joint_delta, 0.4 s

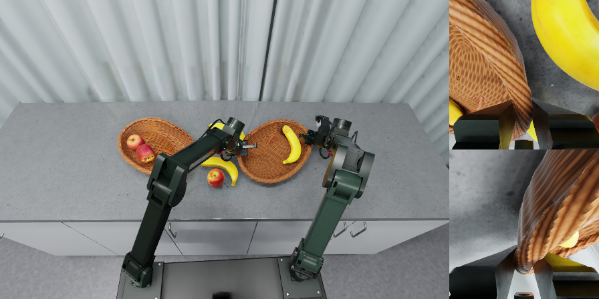R joints -26 124 83 -11 -32 -3, 515 -387 46, 69 26 -67, 3 92 38, 16. L joints -36 135 109 -34 6 -29, 455 -102 41, 35 -40 -85, 21 92 -34, 15. Camera -115 -13 886, 57 -2 -82, -4 -100 -1

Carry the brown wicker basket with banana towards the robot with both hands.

R500472530438502504484 L501489551436501501485
